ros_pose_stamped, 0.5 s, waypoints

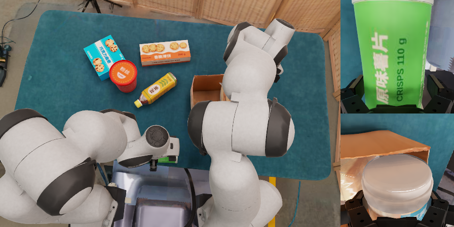R 446 -286 144, -44 26 -86, -90 -14 42, 69. L 206 34 34, -1 9 -100, -100 -7 0, 81. Camera 19 -43 1194, 30 2 -95, 8 -100 1
right_pose: {position: {x: 0.4457, y: -0.2861, z: 0.1436}, orientation: {x: 0.711, y: -0.652, z: -0.259, w: 0.055}}
right_gripper: {position: 0.0689}
left_pose: {position: {x: 0.2060, y: 0.0342, z: 0.0336}, orientation: {x: -0.729, y: 0.683, z: 0.033, w: 0.028}}
left_gripper: {position: 0.0813}

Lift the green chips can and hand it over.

right_pose: {position: {x: 0.4455, y: -0.2884, z: 0.1395}, orientation: {x: 0.712, y: -0.651, z: -0.260, w: 0.051}}
right_gripper: {position: 0.0289}
left_pose: {position: {x: 0.2100, y: 0.0383, z: 0.0432}, orientation: {x: -0.726, y: 0.686, z: 0.034, w: 0.030}}
left_gripper: {position: 0.0244}
